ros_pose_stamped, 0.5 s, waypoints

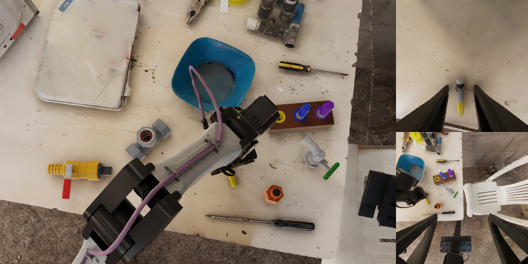R 272 -278 308, 45 -1 -90, -2 -100 1, 90. L 329 -19 13, 0 0 -100, 47 -88 0, 42. Camera 142 12 990, 23 4 -97, 17 -99 0
right_pose: {position: {x: 0.2724, y: -0.2778, z: 0.3081}, orientation: {x: 0.973, y: -0.009, z: 0.229, w: 0.005}}
right_gripper: {position: 0.0896}
left_pose: {position: {x: 0.3292, y: -0.0193, z: 0.0130}, orientation: {x: 0.970, y: 0.242, z: -0.001, w: 0.001}}
left_gripper: {position: 0.0418}

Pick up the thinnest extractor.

left_pose: {position: {x: 0.3270, y: -0.0172, z: 0.0090}, orientation: {x: 0.969, y: 0.245, z: -0.007, w: 0.001}}
left_gripper: {position: 0.0000}
